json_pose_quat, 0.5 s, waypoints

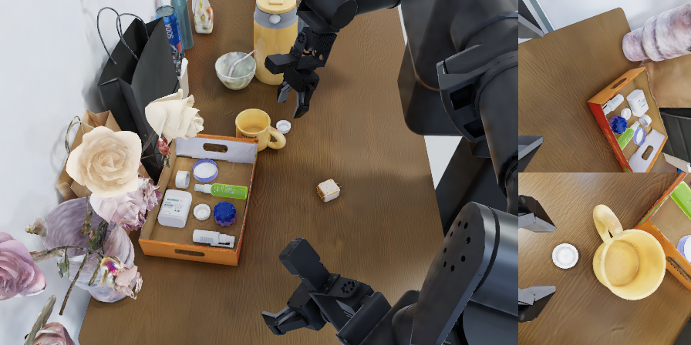R 263 -220 69, 27 21 -94, 61 -80 0, 66. L 267 357 151, 59 -40 -70, -56 -83 0, 106. Camera 275 698 950, 5 -61 -79, -100 -7 -1
{"right": {"position": [0.263, -0.220, 0.069], "rotation": [0.056, -0.933, -0.314, -0.165], "gripper": 0.066}, "left": {"position": [0.267, 0.357, 0.151], "rotation": [0.113, 0.882, -0.273, 0.367], "gripper": 0.106}}

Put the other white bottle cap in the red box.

{"right": {"position": [0.277, -0.201, 0.017], "rotation": [0.058, -0.933, -0.314, -0.165]}, "left": {"position": [0.263, 0.359, 0.151], "rotation": [0.114, 0.882, -0.275, 0.365], "gripper": 0.105}}
